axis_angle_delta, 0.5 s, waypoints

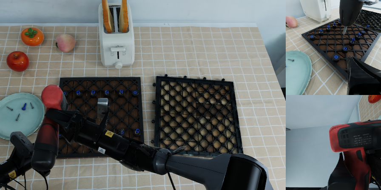R 252 178 273, 44 90 7, -5 10 -99, 50. L 245 230 81, 61 -63 -48, -72 -69 -1, 2. Camera -3 13 863, 47 -9 -88, -7 -100 7

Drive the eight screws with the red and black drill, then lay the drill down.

right position: 0.1 0.0 -0.7; rotation: -0.22 0.85 -0.47 0.7; gripper: 0.7
left position: 0.0 -0.1 0.2; rotation: -0.73 -0.52 -0.44 0.8; gripper: 0.1
